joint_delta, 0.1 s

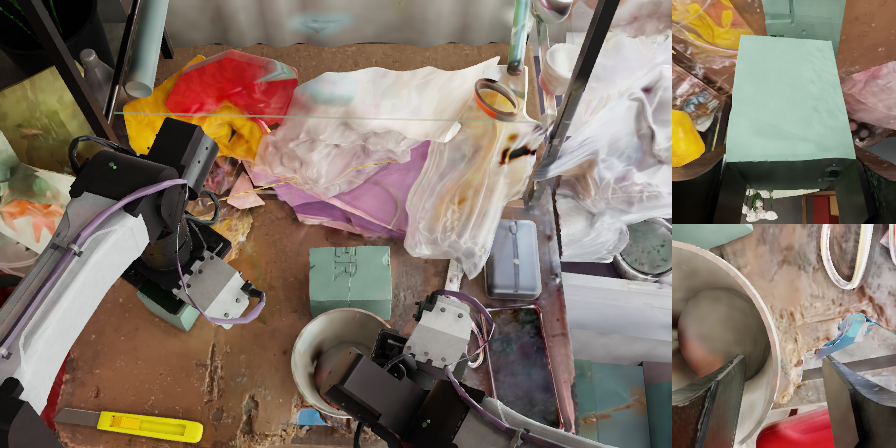R joints 60 96 57 -29 35 71, 238 -39 59, 65 -1 -76, -25 -95 -19, 54. L joints -17 104 93 -75 -10 106, 366 266 157, 12 14 -98, -84 54 -3, 53. Camera 3 -3 932, 46 5 -88, 3 -100 -4

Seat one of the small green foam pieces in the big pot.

R524375500380516533501 L407491543423499471495
